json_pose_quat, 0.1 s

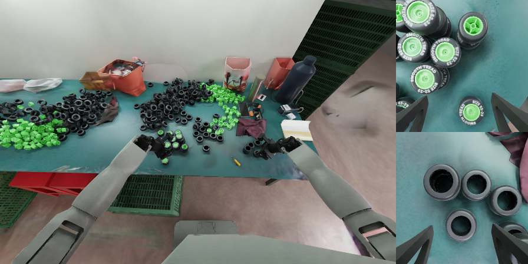R 552 -335 63, 30 34 -89, 75 -67 0, 72. L 543 250 91, 26 -37 -89, -82 -58 1, 77. Base. Head 0 56. Camera 162 60 867, 55 0 -83, 0 -100 0
{"right": {"position": [0.552, -0.335, 0.063], "rotation": [0.095, -0.887, -0.398, -0.214], "gripper": 0.072}, "left": {"position": [0.543, 0.250, 0.091], "rotation": [0.109, 0.864, -0.447, 0.205], "gripper": 0.077}, "base": [0.000, 0.000, 0.000], "head": [0.000, 0.979]}

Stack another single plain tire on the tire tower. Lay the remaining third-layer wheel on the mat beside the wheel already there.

{"right": {"position": [0.551, -0.335, 0.060], "rotation": [0.096, -0.888, -0.397, -0.213]}, "left": {"position": [0.581, 0.229, 0.108], "rotation": [0.110, 0.859, -0.456, 0.205], "gripper": 0.072}}
